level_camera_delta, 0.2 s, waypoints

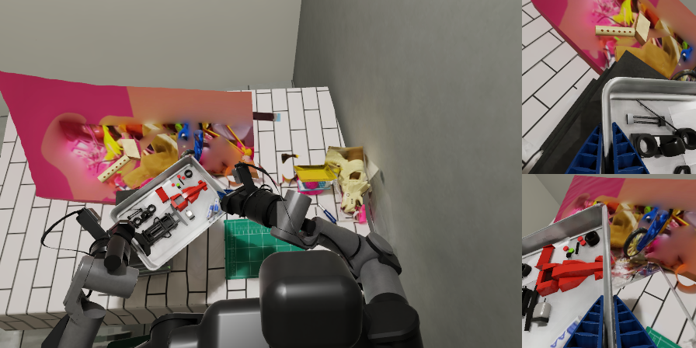R -122 980 406, -69 55 48, 71 38 60, 10. L -411 984 302, -29 72 63, 74 -25 63, 9. Camera 1285, 0 90 43, 100 0 0

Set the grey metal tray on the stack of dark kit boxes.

R486505498500497499490 L489500493501497499491
